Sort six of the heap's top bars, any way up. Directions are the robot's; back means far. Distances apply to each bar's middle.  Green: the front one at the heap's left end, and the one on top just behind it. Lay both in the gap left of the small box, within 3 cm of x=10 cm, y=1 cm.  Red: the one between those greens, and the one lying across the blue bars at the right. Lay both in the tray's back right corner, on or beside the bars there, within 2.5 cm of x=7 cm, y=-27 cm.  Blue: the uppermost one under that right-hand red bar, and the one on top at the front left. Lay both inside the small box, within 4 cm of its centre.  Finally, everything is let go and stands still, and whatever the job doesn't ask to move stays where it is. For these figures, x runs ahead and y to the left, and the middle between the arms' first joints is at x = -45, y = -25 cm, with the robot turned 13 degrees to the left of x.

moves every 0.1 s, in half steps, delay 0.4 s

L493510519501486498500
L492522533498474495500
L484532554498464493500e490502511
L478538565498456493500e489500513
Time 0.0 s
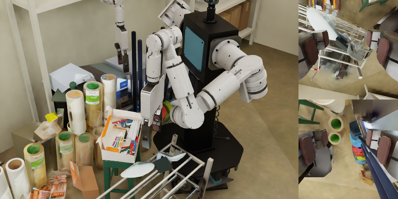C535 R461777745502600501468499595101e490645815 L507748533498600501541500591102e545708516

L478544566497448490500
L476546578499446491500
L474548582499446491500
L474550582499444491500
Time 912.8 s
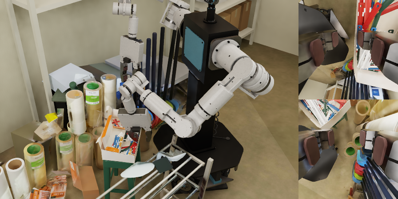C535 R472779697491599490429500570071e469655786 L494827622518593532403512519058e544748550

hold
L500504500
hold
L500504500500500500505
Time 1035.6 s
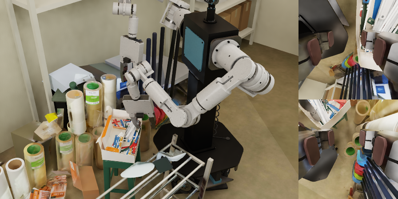C535 R472779697491599490429500570070e469655786 L499827652518593531403512519080e541748568

L499500496
L499500496
L499500496
L499502496
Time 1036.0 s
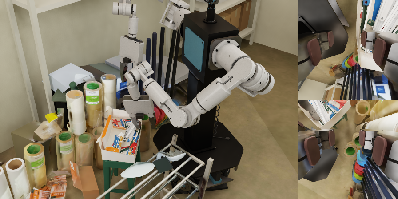C535 R472779697491599490429500570070e469655786 L499827651518593531403512519080e541748568

L499502496
L499500496
L499500496
hold
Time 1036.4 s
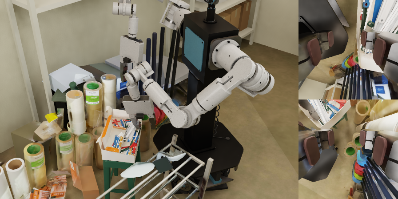C535 R472779697491599490429500570071e469655786 L499827650518593531403512519080e541749567

L499502497
L501504498
hold
L500504500
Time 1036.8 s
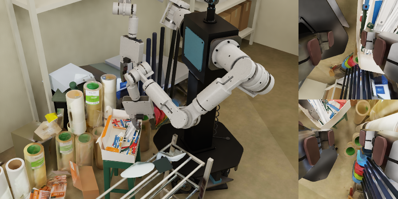C535 R472779697491599490429500570070e469655786 L499827649518593531403512519080e541749566

hold
L500502500
L500504500
hold
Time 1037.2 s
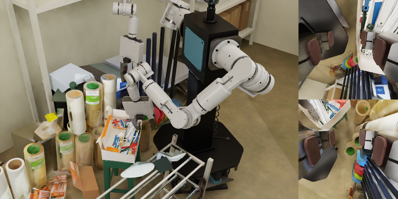C535 R472779697491599490429500570070e469655786 L498828648518593531403512519080e541749566

L500502500
L500502500
L500502500
L500502500
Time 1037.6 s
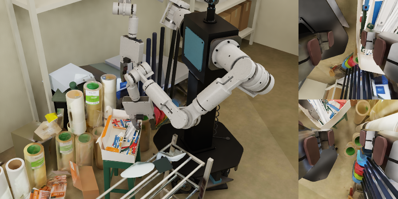C535 R472779697491599490429500570071e469655786 L499828649518593532403512520080e541749566

hold
hold
L500498500
L501496498
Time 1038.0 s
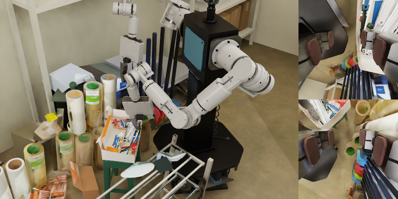C535 R472779697491599490429500570070e469655786 L498828649518593532403512520079e541749566

L501496498
hold
hold
L499500502
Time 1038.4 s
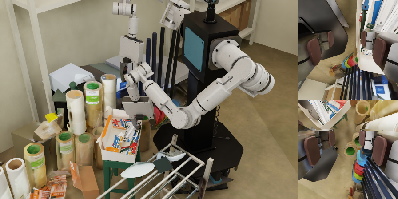C535 R472779697491599490429500570070e469655786 L498828649517593532403512520079e541749566

L500500506
L500498506
L500500506
L500500506
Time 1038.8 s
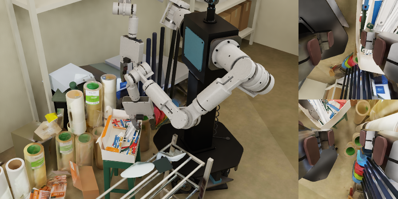C535 R472779697491599490429500570071e469655786 L498828649517593532403512520079e541749566

L501500504
hold
L499500504
L498500506
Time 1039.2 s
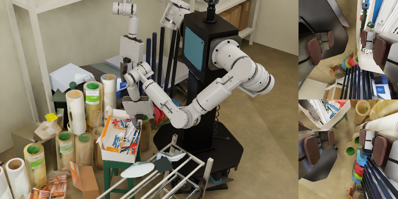C535 R472779697491599490429500570070e469655786 L499828650518593532403512520080e541749567

L501500504
L501500504
L501500504
L501500504
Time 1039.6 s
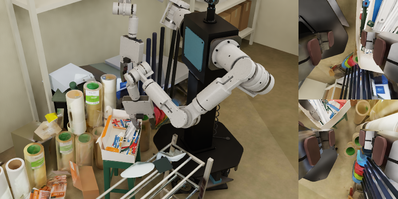C535 R472779697491599490429500570070e469655786 L498828650518593532403512519079e541749567

L500500506
L500500506
hold
hold
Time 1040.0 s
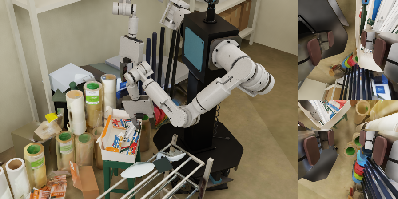C535 R472779697491599490429500570071e469655786 L498828651518593532403512519080e541748568

hold
hold
hold
hold
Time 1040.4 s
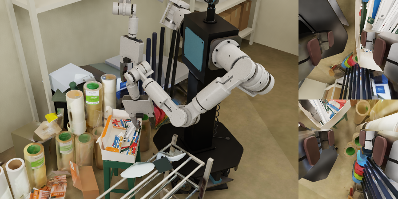C535 R472779697491599490429500570070e469655786 L498828652518593532403512519080e541748569

hold
hold
hold
hold
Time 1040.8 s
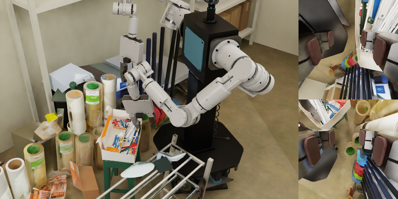C535 R472779697491599490429500570070e469655786 L498828652518593532403512519080e541748569

hold
hold
hold
hold
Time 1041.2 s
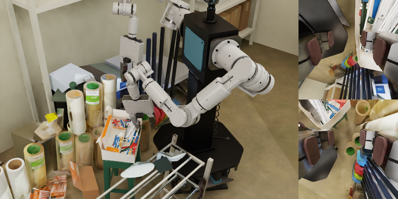C535 R472779697491599490429500570071e469655786 L498828652518593532403512519080e541748569

hold
hold
hold
hold
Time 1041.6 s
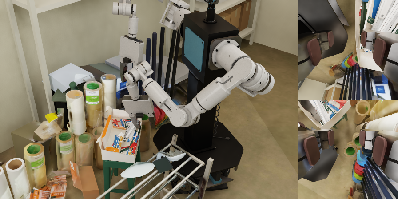C535 R472779697491599490429500570070e469655786 L498828652518593532403512519080e541748569

hold
hold
hold
hold
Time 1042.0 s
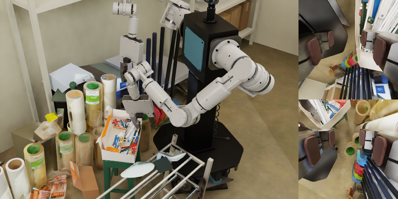C535 R472779697491599490429500570070e469655786 L498828652518593532403512519080e541748569

hold
hold
hold
hold
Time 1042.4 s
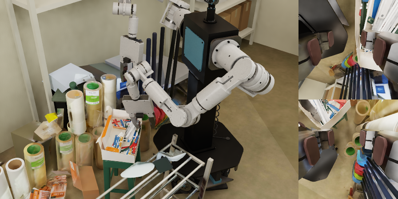C535 R472779697491599490429500570071e469655786 L498828652518593532403512519080e541748569

hold
hold
hold
hold
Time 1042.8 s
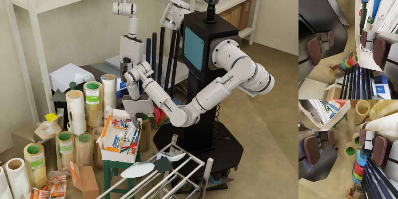C535 R472779697491599490429500570070e469655786 L498828652518593532403512519080e541748569

hold
hold
hold
hold
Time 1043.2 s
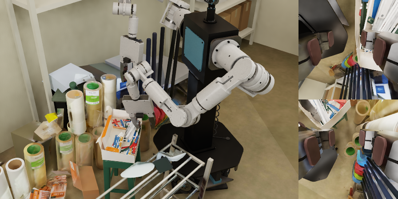C535 R472779697491599490429500570070e469655786 L498828652518593532403512519080e541748569

hold
hold
hold
hold
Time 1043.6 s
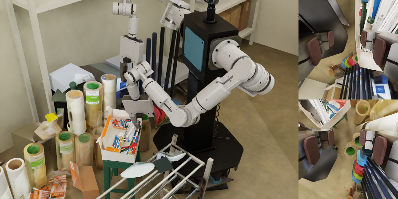C535 R472779697491599490429500570071e469655786 L498828652518593532403512519080e541748569

hold
hold
hold
hold
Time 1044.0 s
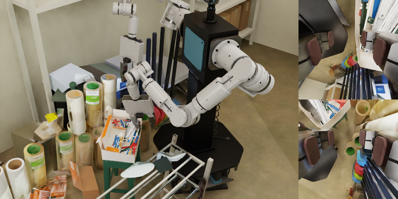C535 R472779697491599490429500570070e469655786 L498828652518593532403512519080e541748569

hold
hold
hold
hold
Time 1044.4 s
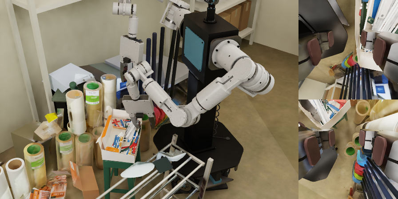C535 R472779697491599490429500570070e469655786 L498828652518593532403512519080e541748569

hold
hold
hold
hold
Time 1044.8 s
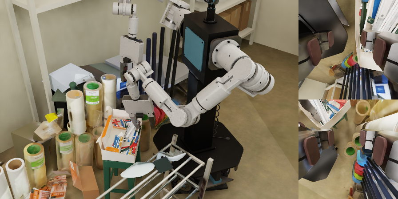C535 R472779697491599490429500570071e469655786 L498828652518593532403512519080e541748569

hold
hold
hold
hold
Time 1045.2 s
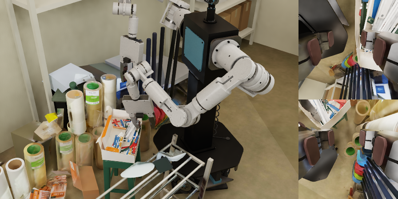C535 R472779697491599490429500570070e469655786 L498828652518593532403512519080e541748569

hold
hold
hold
hold
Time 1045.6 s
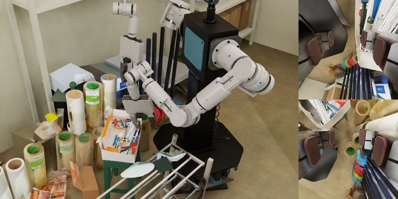C535 R472779697491599490429500570070e469655786 L498828652518593532403512519080e541748569

hold
hold
L501498498
L501496498
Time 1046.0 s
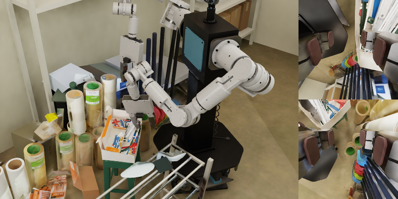C535 R472779697491599490429500570071e469655786 L498828652518593532403512519080e541748569

L501496498
L501496498
L499496496
L499496496
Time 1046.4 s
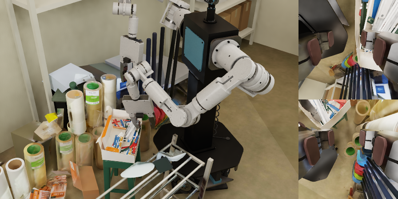C535 R472779697491599490429500570070e469655786 L498828652518593532403512519080e541748569

L499498496
hold
L499500496
L500500494
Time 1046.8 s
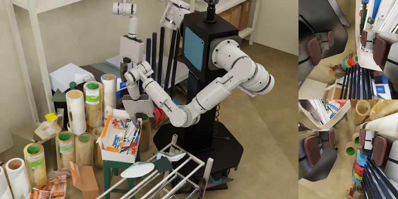C535 R472779697491599490429500570070e469655786 L498827652518593532403512520080e541748569

L500500494
L499498496
L499498496
L502500494
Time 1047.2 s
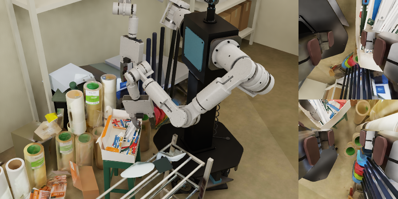C535 R472779697491599490429500570071e469655786 L498827651518593531403512520080e541748568

L502500494
L499500496
L499500496
L499498496
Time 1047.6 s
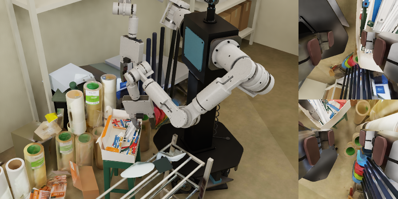C535 R472779697491599490429500570070e469655786 L498827650518593531403512519080e541748567

L500498494
L499500496
L499500496
L499500496
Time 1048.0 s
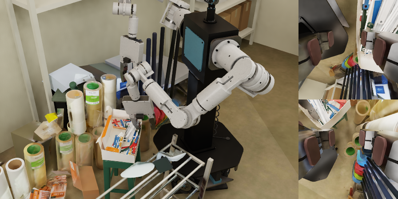C535 R472779697491599490429500570070e469655786 L499827649518593531403512519080e541749566

L499500496
L499500496
L499500496
L499500496
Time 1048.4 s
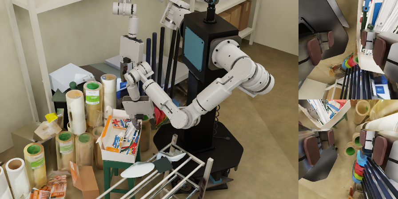C535 R472779697491599490429500570071e469655786 L499827648518593531403512519080e541749566

L499500496
L499500496
L500500494
L500500494
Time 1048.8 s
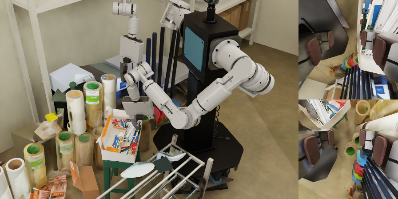C535 R472779697491599490429500570070e469655786 L499827647518593531403512519080e541749565

L499500496
L499500496
L499500496
hold
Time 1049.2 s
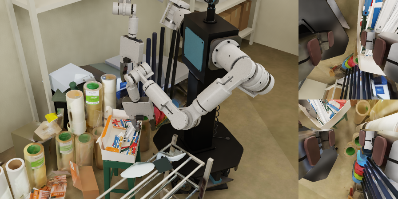C535 R472779697491599490429500570070e469655786 L499827646518593531403512519080e541749564

L501502498
L501504498
L500506500
hold
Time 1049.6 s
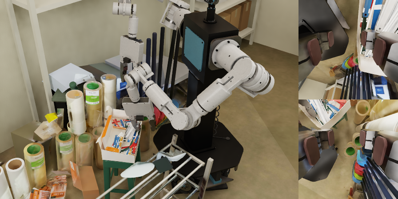C535 R472779697491599490429500570071e469655786 L499827645518593531403512519080e542749564

hold
L500502500
L500504500
L500504500
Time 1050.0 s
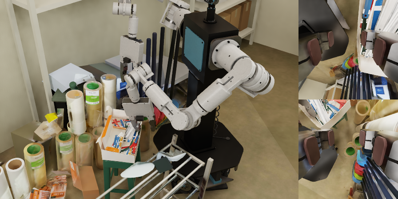C535 R472779697491599490429500570070e469655786 L499827645518593531403512519080e542749564

hold
L500502500
L500502500
L500502500
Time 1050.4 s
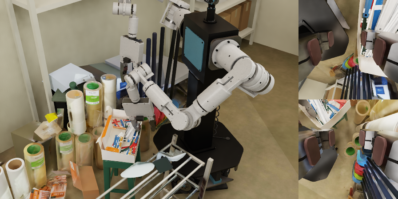C535 R472779697491599490429500570070e469655786 L499827645518593532403512520080e542749564

L500504500e504508508
Le505508508
L500500500
hold
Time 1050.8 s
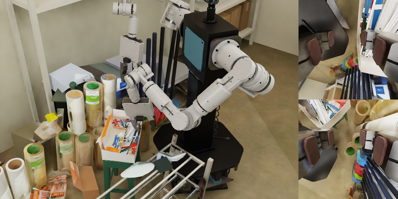C535 R472779697491599490429500570071e469655786 L499828645518593532403512520080e542750564

L500500500
L502498501
L503496499
L503496499
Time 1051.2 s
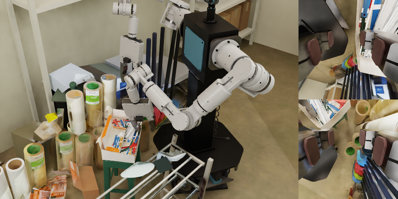C535 R472779697491599490429500570070e469655786 L498828646517593532403511520078e543750565

hold
hold
hold
hold
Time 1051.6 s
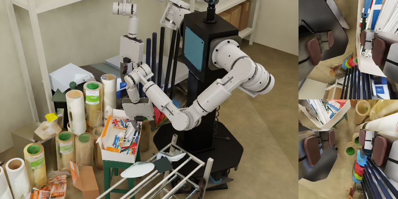C535 R472779697491599490429500570070e469655786 L498828645517593532403511520080e543750565

hold
hold
hold
hold
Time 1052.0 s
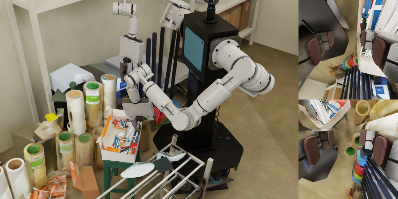C535 R472779697491599490429500570071e469655786 L498828645517593532403512520080e543750565

hold
hold
hold
hold
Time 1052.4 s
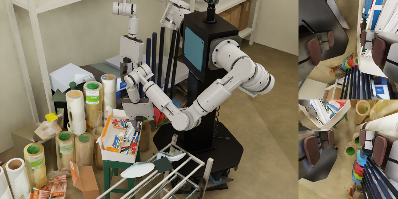C535 R472779697491599490429500570070e469655786 L498828645518593532403512519080e543750565

hold
hold
hold
hold
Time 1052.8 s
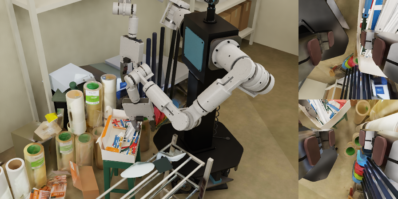C535 R472779697491599490429500570070e469655786 L498828645518593532403512519080e543750565

hold
hold
hold
hold
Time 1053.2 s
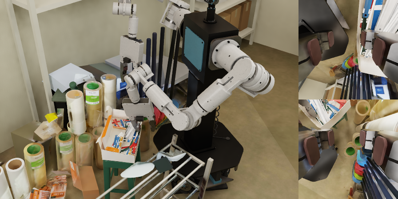C535 R472779697491599490429500570071e469655786 L498828645518593532403512519080e543750565

hold
hold
hold
hold
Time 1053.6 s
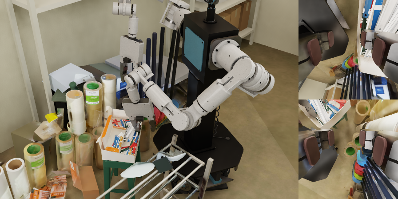C535 R472779697491599490429500570070e469655786 L498828645518593532403512519080e543750565

hold
hold
hold
hold
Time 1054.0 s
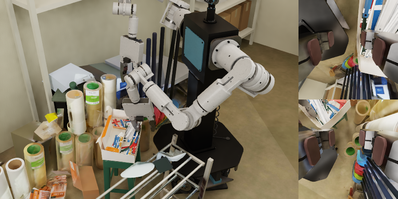C535 R472779697491599490429500570070e469655786 L498828645518593532403512519080e543750565

hold
hold
hold
hold
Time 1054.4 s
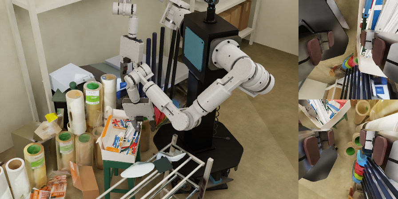C535 R472779697491599490429500570071e469655786 L498828645518593532403512519080e543750565

hold
hold
hold
hold
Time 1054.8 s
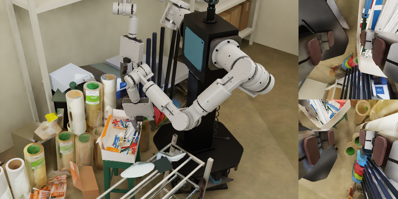C535 R472779697491599490429500570070e469655786 L498828645518593532403512519080e543750565

hold
hold
hold
hold
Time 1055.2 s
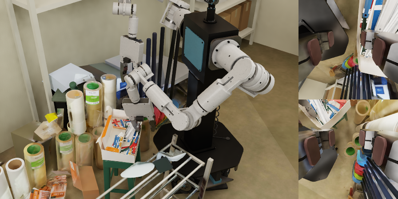C535 R472779697491599490429500570070e469655786 L498828645518593532403512519080e543750565

hold
hold
hold
hold
